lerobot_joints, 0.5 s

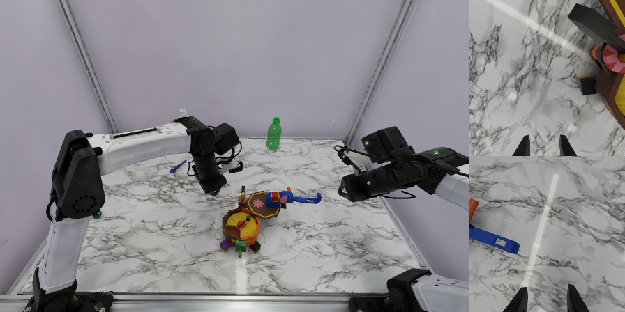R joints 20 59 54 -54 3 3, 247 -317 186, 51 14 -85, 27 -96 1, 29. L joints -50 121 110 -69 -4 10, 300 63 126, 17 -8 -98, -85 -51 -11, 27. Camera -174 1 659, 77 -1 -64, 0 -100 1
{"right_j1.pos": 20.3, "right_j2.pos": 59.2, "right_j3.pos": 54.4, "right_j4.pos": -53.7, "right_j5.pos": 2.7, "right_j6.pos": 3.4, "right_grip.pos": 31, "left_j1.pos": -49.8, "left_j2.pos": 120.8, "left_j3.pos": 109.6, "left_j4.pos": -68.8, "left_j5.pos": -3.7, "left_j6.pos": 10.4, "left_grip.pos": 29}

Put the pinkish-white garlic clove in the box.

{"right_j1.pos": 20.3, "right_j2.pos": 59.2, "right_j3.pos": 54.4, "right_j4.pos": -53.7, "right_j5.pos": 2.7, "right_j6.pos": 3.4, "right_grip.pos": 32, "left_j1.pos": -41.2, "left_j2.pos": 115.3, "left_j3.pos": 101.2, "left_j4.pos": -66.1, "left_j5.pos": -6.8, "left_j6.pos": 26.0, "left_grip.pos": 29}
